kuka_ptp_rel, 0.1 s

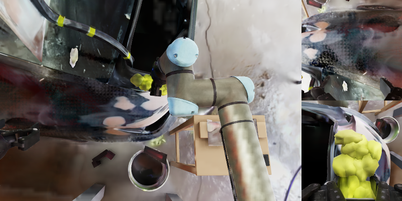R joints 102 -69 79 -104 -79 -79, 604 14 1188, 2 19 -98, -100 -3 -2, 56. L joints 72 -127 112 -104 -82 -15, 375 358 1380, 50 0 -87, -1 100 -1, 87. Camera 339 38 2003, 23 -3 -97, 12 -99 6

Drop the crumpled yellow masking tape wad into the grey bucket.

R: PTP_REL {A1 -0.04, A2 -2.98, A3 5.09, A4 -1.93, A5 -0.28, A6 0.40}
R: GRIP(15.2)
